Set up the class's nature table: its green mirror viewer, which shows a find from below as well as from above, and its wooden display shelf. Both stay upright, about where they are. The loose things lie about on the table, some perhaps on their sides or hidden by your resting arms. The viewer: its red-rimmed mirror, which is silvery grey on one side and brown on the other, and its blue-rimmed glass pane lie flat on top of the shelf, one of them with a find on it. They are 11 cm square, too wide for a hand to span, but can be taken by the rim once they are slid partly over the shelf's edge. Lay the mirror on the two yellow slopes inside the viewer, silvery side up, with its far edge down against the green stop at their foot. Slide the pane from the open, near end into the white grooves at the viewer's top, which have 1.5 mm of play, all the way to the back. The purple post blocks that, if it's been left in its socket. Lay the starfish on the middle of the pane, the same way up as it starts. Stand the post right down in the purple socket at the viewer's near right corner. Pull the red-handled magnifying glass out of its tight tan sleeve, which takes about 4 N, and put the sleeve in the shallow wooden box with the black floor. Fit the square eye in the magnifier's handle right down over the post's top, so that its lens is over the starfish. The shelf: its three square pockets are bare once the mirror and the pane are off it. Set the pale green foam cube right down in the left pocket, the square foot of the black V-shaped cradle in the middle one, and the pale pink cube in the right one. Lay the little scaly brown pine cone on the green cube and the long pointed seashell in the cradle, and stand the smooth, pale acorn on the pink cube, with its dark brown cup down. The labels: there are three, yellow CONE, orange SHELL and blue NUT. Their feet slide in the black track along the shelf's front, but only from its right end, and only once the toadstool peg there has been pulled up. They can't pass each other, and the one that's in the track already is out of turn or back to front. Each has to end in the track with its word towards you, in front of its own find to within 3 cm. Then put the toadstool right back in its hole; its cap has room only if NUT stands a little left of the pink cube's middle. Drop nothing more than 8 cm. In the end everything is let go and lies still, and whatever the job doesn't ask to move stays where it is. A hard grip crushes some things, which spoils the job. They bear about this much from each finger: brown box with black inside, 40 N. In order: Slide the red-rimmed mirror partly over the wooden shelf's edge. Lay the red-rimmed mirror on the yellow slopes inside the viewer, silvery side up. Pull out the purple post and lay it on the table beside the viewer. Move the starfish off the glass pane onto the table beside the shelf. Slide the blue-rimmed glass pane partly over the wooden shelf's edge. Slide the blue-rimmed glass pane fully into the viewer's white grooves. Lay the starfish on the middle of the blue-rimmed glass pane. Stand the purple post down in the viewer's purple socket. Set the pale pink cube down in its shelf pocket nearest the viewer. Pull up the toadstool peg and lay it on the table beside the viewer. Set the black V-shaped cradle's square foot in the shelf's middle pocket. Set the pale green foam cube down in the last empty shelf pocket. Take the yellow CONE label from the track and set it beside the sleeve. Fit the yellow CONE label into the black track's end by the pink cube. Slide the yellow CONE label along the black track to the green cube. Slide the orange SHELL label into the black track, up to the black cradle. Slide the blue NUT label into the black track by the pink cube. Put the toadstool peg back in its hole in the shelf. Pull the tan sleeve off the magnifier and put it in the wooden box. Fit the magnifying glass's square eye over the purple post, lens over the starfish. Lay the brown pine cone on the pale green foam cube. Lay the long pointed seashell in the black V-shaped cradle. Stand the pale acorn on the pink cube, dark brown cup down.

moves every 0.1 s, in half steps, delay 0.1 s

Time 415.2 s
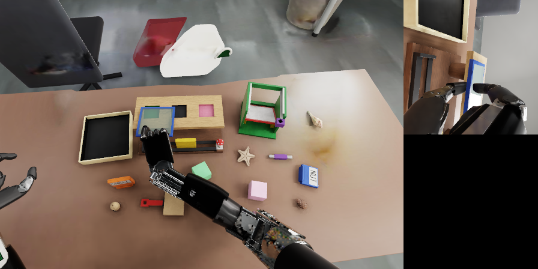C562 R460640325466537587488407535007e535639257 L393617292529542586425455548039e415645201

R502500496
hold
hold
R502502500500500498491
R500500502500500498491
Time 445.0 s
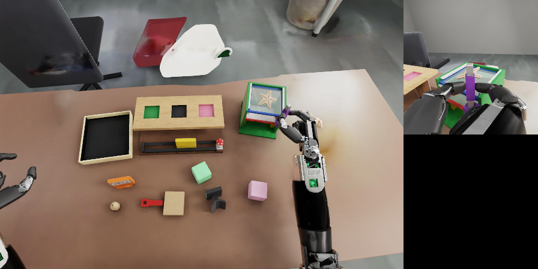C562 R564630336456506590590506543013e570646231 L393617292529542586425455548038e415645201

R496508494506500498491
R496510494504500498491
R496512494504500496491
R498512496
R500514498
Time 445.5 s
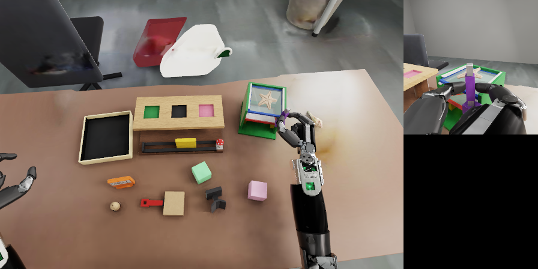C562 R563632334457501590590501543013e570646229 L393617292529542586425455548038e415645201

R500512500
R500510500
R500510498
R500508498
R500508500
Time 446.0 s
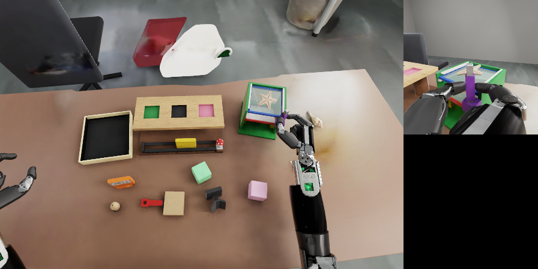C562 R563633334457501590590501543013e569646229 L393617292529542586425455548038e415645201

R500506500
hold
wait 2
R500502498500500500515
R500502498500500500515
R500502500500500500511
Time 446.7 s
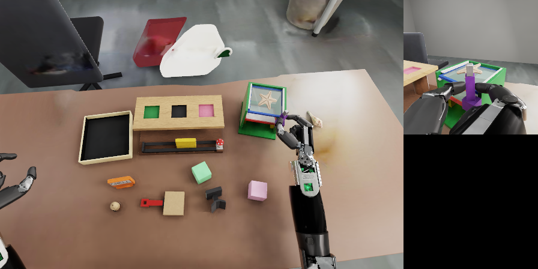C562 R563634334457501590590501543014e569646229 L393617292529542586425455548038e415645201

R500498502500498500505
hold
hold
R502498494500500502517
R505496488500500500517
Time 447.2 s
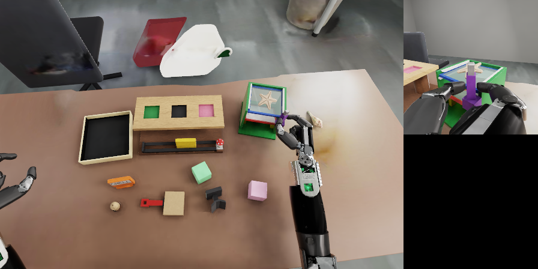C562 R563634334456501590590501544020e570646228 L393617292529542586425455548038e415645201

R514490471500500500511
R523484458500500500505
R523486460
R518488467
R509492481
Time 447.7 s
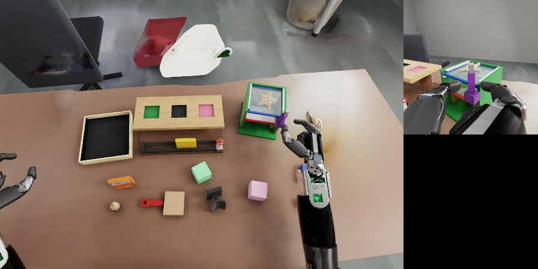C562 R567632326456501590590501544031e571646222 L393617292529542586425455548038e415645201

R504496494
hold
hold
R493510479494488494508
R485520461489476485508
R476532440482464475512
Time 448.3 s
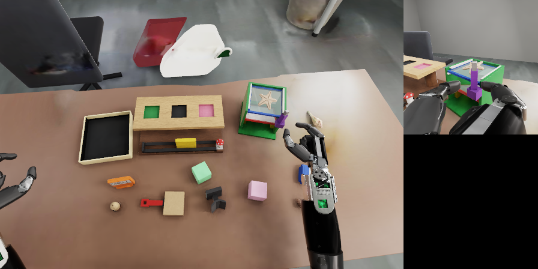C562 R566632322451505587587500549034e575644217 L393617292529542586425455548038e415645201

R471538426478454470510
R468544416476448466515
R466546411474446464512
R464546409474444464515
R464546409474444464512
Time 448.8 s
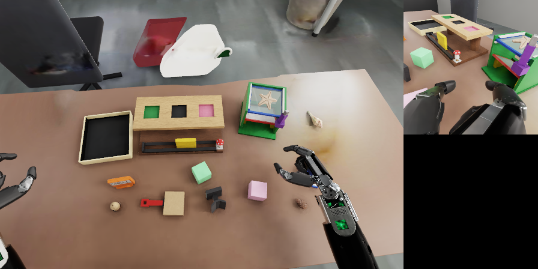C562 R558643302425538554556493582050e590632206 L393617292529542586425455548038e415645201

R469540422476452468513
R473534432480458473510
R480526448485468481509
R485520461489476485507
R491510479495488492505
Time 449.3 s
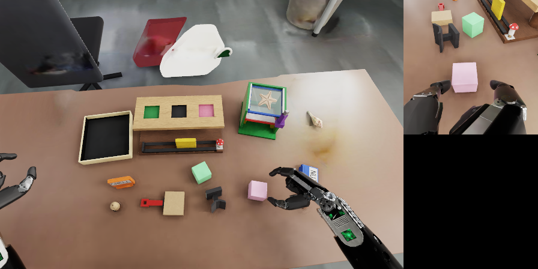C562 R551651285424563517521499598063e601619204 L393617292529542586425455548038e415645201

R496502494
hold
hold
R484522501
R468544504
R468542504
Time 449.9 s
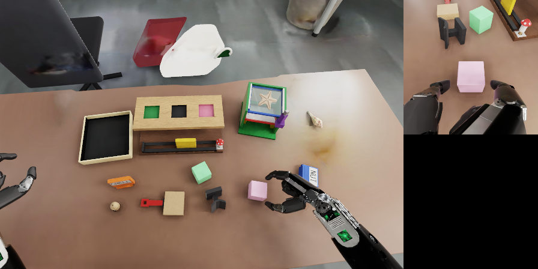C562 R549655284425565513517500598064e602619205 L393617292529542586425455548038e415645201

R476530504
R488514503500500502486
R496504502500500502486
R498500500500500500478
R498500500500500500485
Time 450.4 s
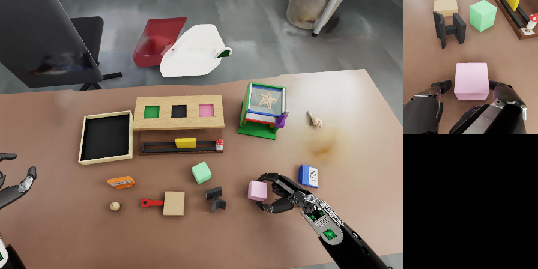C562 R545660285425564513517501598052e599623207 L393617292529542586425455548038e415645201

R498500500502500500460
R498500502502500500461
R498500500500500500461
R500500500500500500461
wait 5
R500472500
R500444500
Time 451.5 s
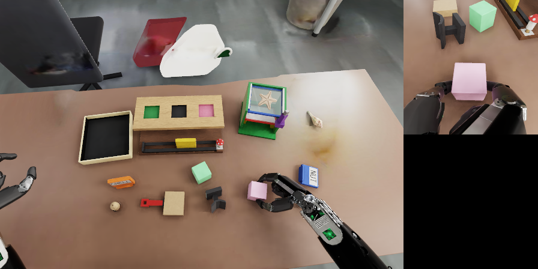C562 R544659285425564513518500598043e599624209 L393617292529542586425455548038e415645201

R484428535502496504490
R465426568503492508490
R451424593505488512490
R447428603505488512490
R440434606503490508490
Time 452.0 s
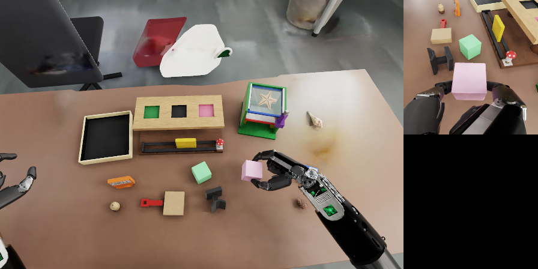C562 R537642299420559509511500599043e599625224 L393617292529542586425455548038e415645201

R436438606502490506490
R432446608500490502490
R430454609500492500490
R424472609500492494490
R420486609501492488490
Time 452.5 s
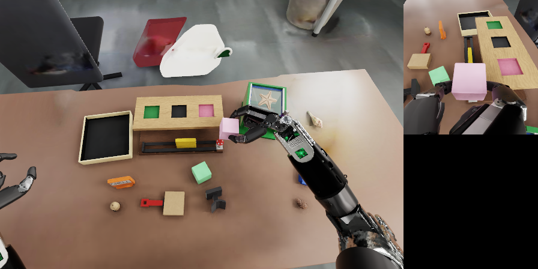C562 R520629326418557502503501600043e587625256 L393617292529542586425455548038e415645201

R427500595501492486490
R436508582501492488490
R463524547499496492490
R485534517
R500526504e500496502
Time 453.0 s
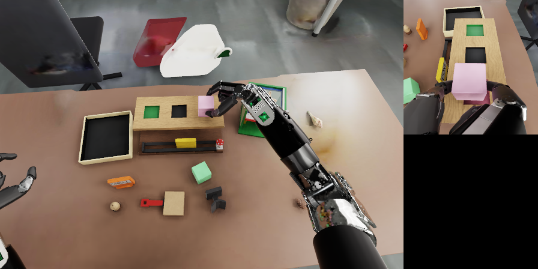C562 R505632345423564498497500600043e570618275 L393617292529542586425455548038e415645201

R502510502e506494502
R504498502
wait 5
R500500502
R502502504
R502504506498498498490
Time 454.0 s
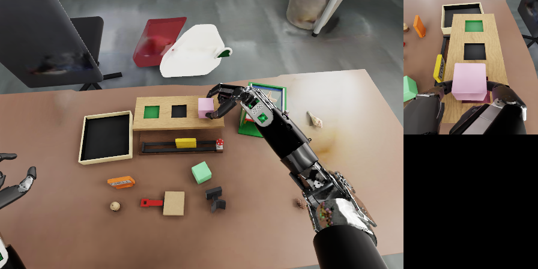C562 R506634345424565498498501600043e570617275 L393617292529542586425455548038e415645201

R502504506
R500502506
R500504504498500498490
R500506504
R500506506
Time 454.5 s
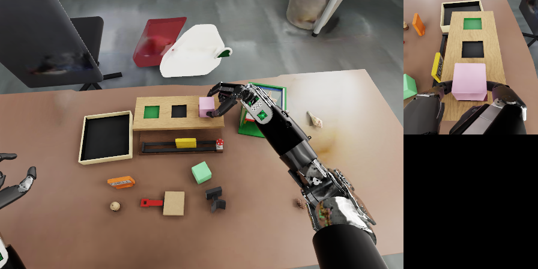C562 R506635347425566496497502600043e569616276 L393617292529542586425455548038e415645201

R500508506
R498508504
R498508502e502490504
R498508502e504490504
R502506502
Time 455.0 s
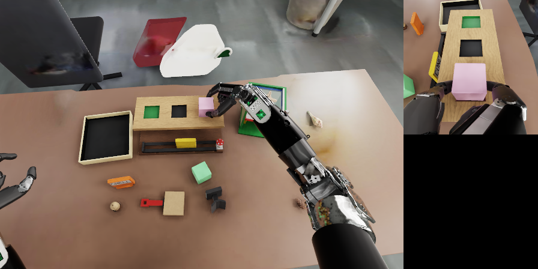C562 R506637348425566496497502600043e568615277 L393617292529542586425455548038e415645201

R500508500
R500508500
R500510500
R500508498
R500508498
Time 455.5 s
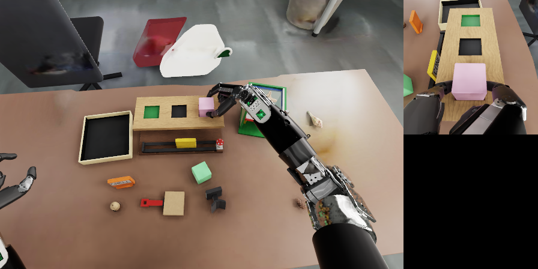C562 R506637348425566496497501600043e568615277 L393617292529542586425455548038e415645201

R500500500
hold
hold
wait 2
R500502500502500500515
R500502500502500500515
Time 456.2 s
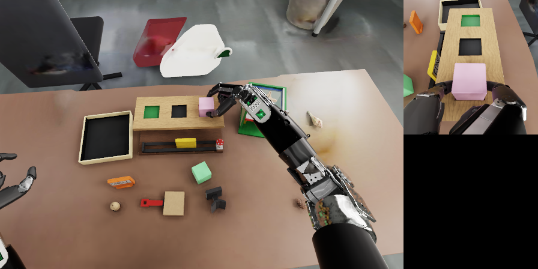C562 R506637348425566496497502600043e568615277 L393617292529542586425455548038e415645201

R500502500500500500514
R500500500500500500505
hold
hold
hold
R502496500500500500518
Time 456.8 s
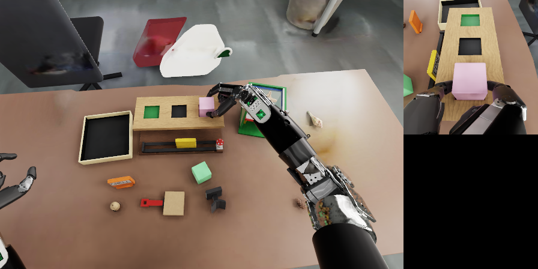C562 R506637348425566497497502600047e569614277 L393617292529542586425455548038e415645201

R504494500500500500518
R518476501500500500511
R528462500
R530460502
R524468502
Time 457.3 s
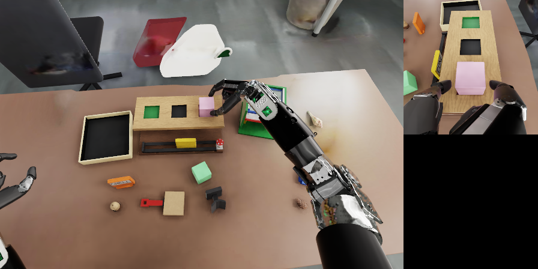C562 R510632348425566496497502600061e571613277 L393617292529542586425455548038e415645201

R514482503
R504492502
hold
hold
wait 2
R519502483500506500488
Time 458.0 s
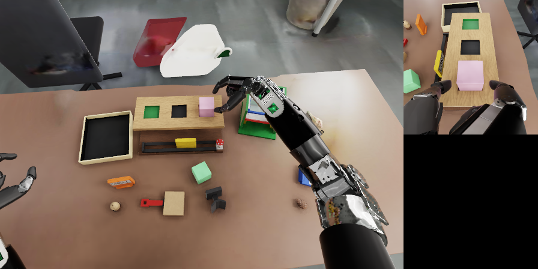C562 R512629348425566497497501600061e574612276 L393617292529542586425455548038e415645201

R538506467500512498488
R553516438504526502482
R552518415507540509487
R539542399509548519495
R523558395510552525500
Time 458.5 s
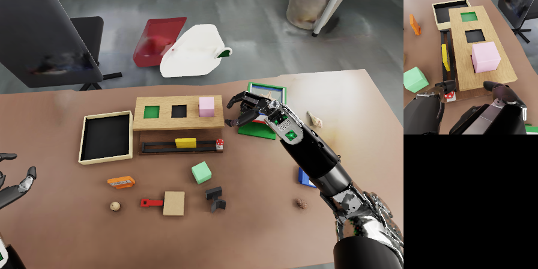C562 R522632335424562518521497598043e586621262 L393617292529542586425455548038e415645201

R505580422503538520500
R497588456501524516500
R493570479499514510500
R495556486498510506500e488516475
R498526494
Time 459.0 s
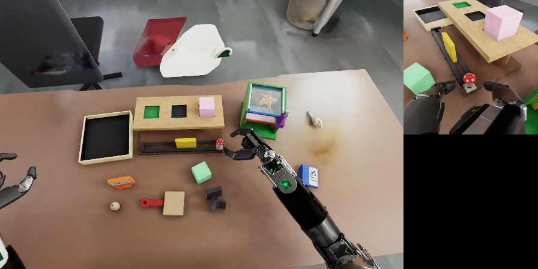C562 R523649321424550541547499588043e584638239 L393617292529542586425455548038e415645201

R498512494
hold
hold
R481520507
R465540516
R467536518
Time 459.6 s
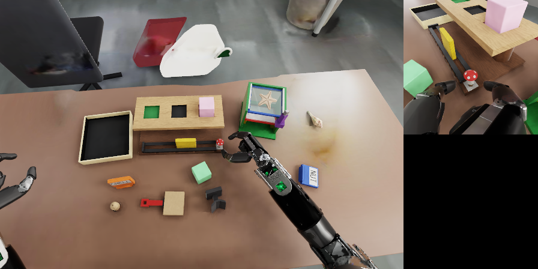C562 R521654322424549542548500588043e582639238 L393617292529542586425455548038e415645201

R477526514
R485514509500500500481
R490508503500500500481
R496502502500500498479
R496502502500498498488
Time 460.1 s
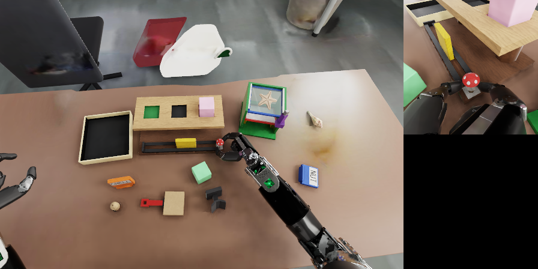C562 R516659324424550542548500588019e577640241 L393617292529542586425455548038e415645201

R498500502500498500487
R500500502502500500490
R500500500502500500490
R500500500500500500490
hold
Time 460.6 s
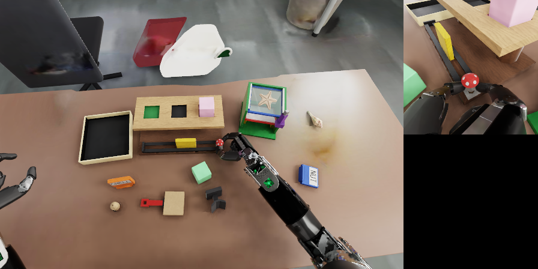C562 R516659324424550541547500588014e577640242 L393617292529542586425455548038e415645201

R500494500
R500488500
R500480500
R500472502
R500472502
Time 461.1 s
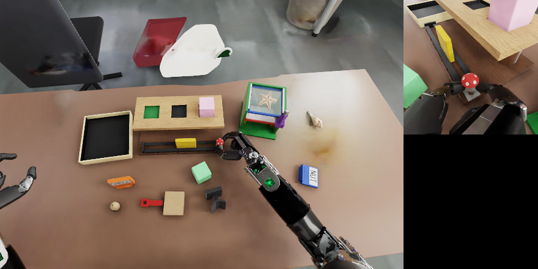C562 R516657324424550541548500588014e577640242 L393617292529542586425455548038e415645201

R500472500
R500482500
R500492500
hold
hold
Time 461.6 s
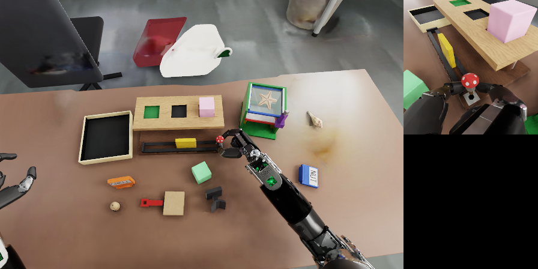C562 R515653324424550541547500588014e579639243 L393617292529542586425455548038e415645201

R508486501503496490490
R514474499503490480490
R524484498509480465490
R534502494511474451490
R540510495514470441490
R541510493514466437490
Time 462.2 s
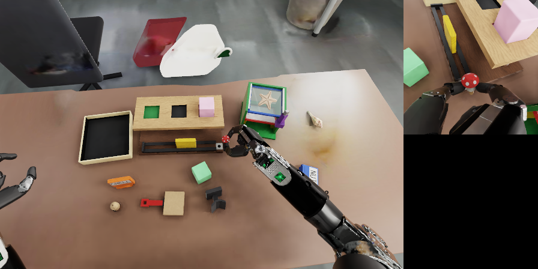C562 R522651323436569534531482594014e588629249 L393617292529542586425455548038e415645201

R543510493513466435490
R544510495512468437490
R544510495512466437490
R545510493512466437490
R544510495514468437490
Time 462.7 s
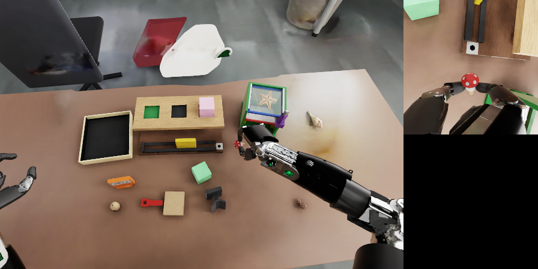C562 R533654322475592529485466593014e597610258 L393617292529542586425455548038e415645201

R540510495514468437490
R534518494510470445490
R530526494509474453490
R520536497506486474490e494510502
R508540499501496492490e494530496
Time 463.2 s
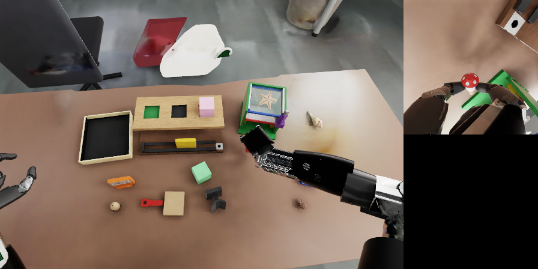C562 R542659321512592538447473581014e598599264 L393617292529542586425455548038e415645201

R502528498
R502510500
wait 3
R500504498
R500508500
R500508500
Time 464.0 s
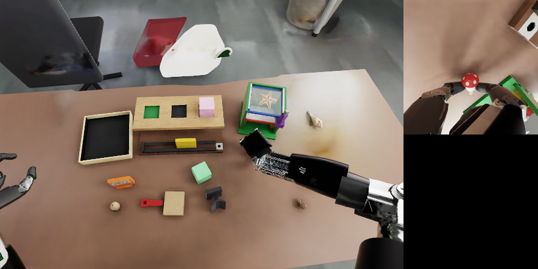C562 R543664320513592538446474580014e597603263 L393617292529542586425455548038e415645201

R500508498
R500508498
R502506498
R502508498
R500500500
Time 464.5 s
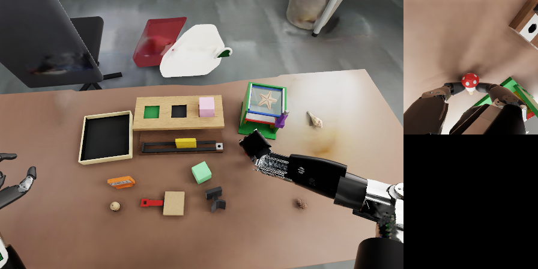C562 R542664321513591538446474580014e596603263 L393617292529542586425455548038e415645201

hold
hold
hold
R500500500500500500514
R500498500
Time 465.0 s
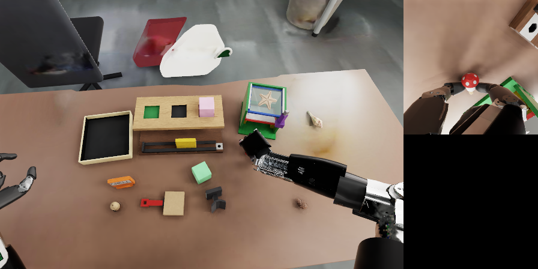C562 R543664321513592538446474580014e596603263 L393617292529542586425455548038e415645201

R500496500502500500512
R500496500502500500506
R498488498500498500518
R498480496500498500517
R497464490500500500511e513490491
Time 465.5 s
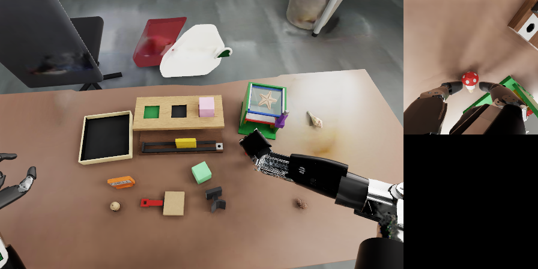C562 R542663320513591538446474580028e597602263 L393617292529542586425455548038e415645201

R495450486502502502505e515486487
R495454486
R497462490
R496480496
R498492500
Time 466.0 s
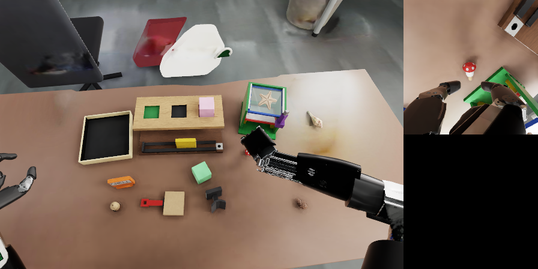C562 R542653317513591538446474580032e600599261 L393617292529542586425455548038e415645201

hold
hold
L524508496505512512500
L549514489510524525500
L561522486512530531500
L565524485514532533500
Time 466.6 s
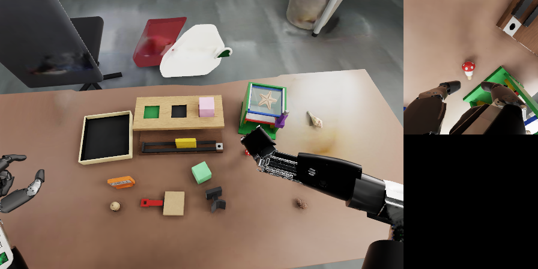C562 R541653317513591539447473580032e600598261 L399619291534541585437443553038e416645199

L577528481515538537500
L588530480517542543500
L592530478519544545500
L592530478519546545500
L592530478519546543500
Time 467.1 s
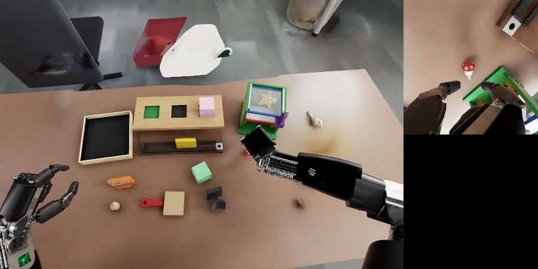C562 R541653317512591539447473580032e600598261 L421626286547544576486418556038e417644195

L592528478519546545500
L592528478519546545495
L594526481519546543495e471486510
L594526481519546543500e459480515
L594528477519548547500
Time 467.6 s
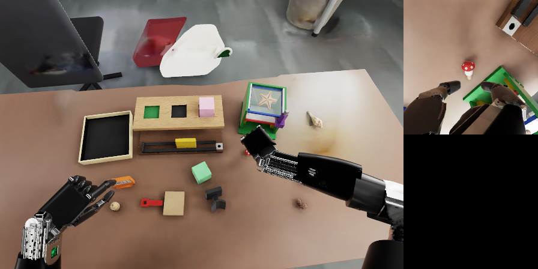C562 R541653317512591539447473580032e600598261 L444634281556554563541416535035e414643197

L594526479521548546500
L594524479521548546500e460482555
L594524479521546546500e449472571
L592526476521548548500
L594526479521548546500
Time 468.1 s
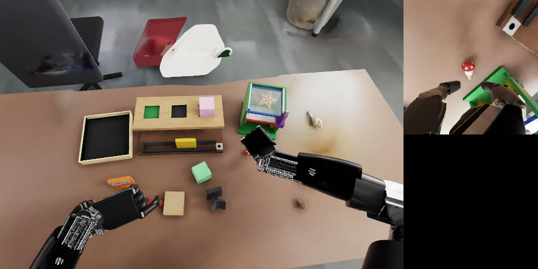C562 R541653317512591539447473580032e600598261 L468641275553568550580440495035e407639210

L594526481521548546500e504486615
L594524481521546544500e513480623
L585524482521546546500
L573518483516538535495
L559512488512528525495e538480581
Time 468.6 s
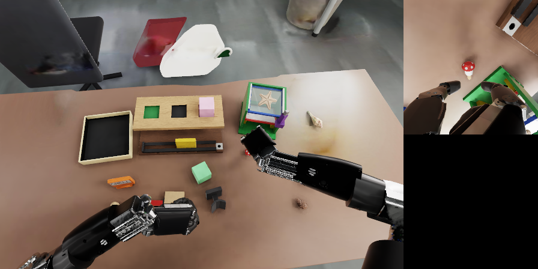C562 R541653317512591539447473580032e600598261 L491648270542580543586480453034e411637236

L549514489512524523500e533470578
L547514491512524525500
L528508494507514515500
L510500499502504504500e507490519
Le497490510
